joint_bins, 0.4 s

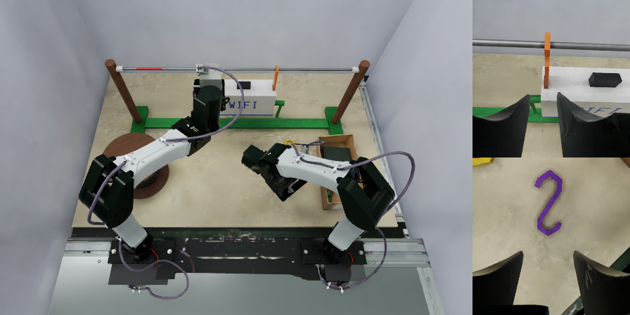R joints 50 95 61 -64 29 106, 208 -143 56, 29 -40 -87, -82 -57 -1, 66. L joints -38 94 70 13 -38 -6, 447 85 262, 99 1 -15, 1 -100 -1, 36. Camera -171 11 957, 48 -1 -88, 0 -100 1

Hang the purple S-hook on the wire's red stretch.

122 126 115 145 130 116 192 128 129 130 128 128 128 106
